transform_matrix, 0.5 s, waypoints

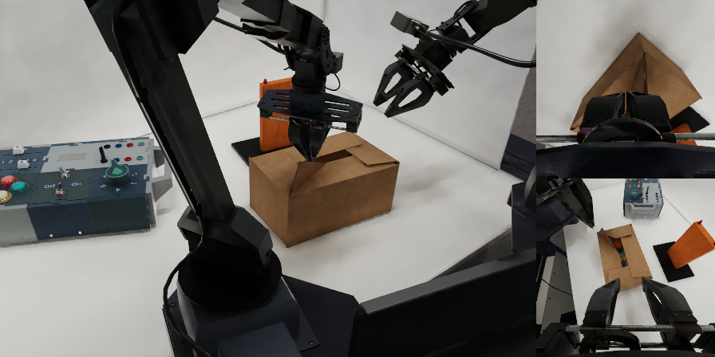R 265 -108 207, 12 69 -71, 98 -18 0, 39. L 185 92 192, 16 -18 -97, 72 70 -1, 0. Camera -395 415 586, 76 -33 -56, -39 -92 0
right matrix: 0.129 0.984 0.124 0.265 0.697 -0.179 0.695 -0.108 0.706 -0.004 -0.708 0.207; gripper: 0.039
left matrix: -0.678 0.717 0.161 0.185 0.693 0.697 -0.183 0.092 -0.243 -0.013 -0.970 0.192; gripper: 0.000

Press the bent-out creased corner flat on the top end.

right matrix: 0.128 0.984 0.126 0.266 0.699 -0.180 0.692 -0.108 0.704 0.000 -0.710 0.207; gripper: 0.040
left matrix: -0.662 0.730 0.170 0.178 0.705 0.683 -0.190 0.089 -0.256 -0.006 -0.967 0.170
